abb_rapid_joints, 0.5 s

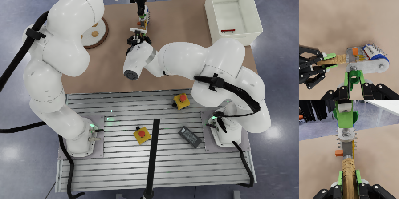R joints -84 -28 140 -120 -80 134 139, 476 36 65, 90 -16 -41, -18 -98 0, 28. L joints -41 17 6 -92 0 112 -116, 538 25 165, 2 0 -100, 99 -12 2, 25. Camera -219 21 1083, 29 -1 -96, -6 -100 -1
T_ROB_R: MoveAbsJ [-84.1,-27.5,139.7,-119.9,-79.8,134.0,138.8], vmax, fine, tool0;
T_ROB_R: g_MoveTo 27.9;
T_ROB_L: MoveAbsJ [-40.6,17.2,5.6,-91.9,0.2,112.0,-115.6], vmax, fine, tool0;
T_ROB_L: g_MoveTo 24.9;

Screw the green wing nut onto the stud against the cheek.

T_ROB_R: g_MoveTo 0.0;
T_ROB_L: MoveAbsJ [-40.1,17.1,5.4,-92.6,-0.4,113.0,-114.4], vmax, fine, tool0;
T_ROB_L: g_MoveTo 0.0;
